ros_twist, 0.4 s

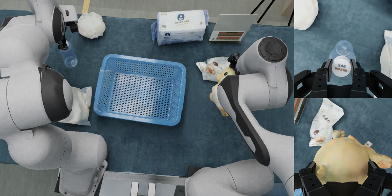R 361 -249 282, 15 0 -99, -78 -61 -11, 73. L 418 416 176, -1 1 -100, -89 -45 1, 30. Camera -67 -15 1288, 28 5 -96, 20 -98 0

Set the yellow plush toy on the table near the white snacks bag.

right_twist: {linear: {x: -0.002, y: -0.081, z: -0.073}, angular: {x: 0.01, y: -0.07, z: 0.08}}
right_gripper: {position: 0.034}
left_twist: {linear: {x: 0.000, y: 0.000, z: 0.000}, angular: {x: 0.00, y: 0.00, z: 0.00}}
left_gripper: {position: 0.000}
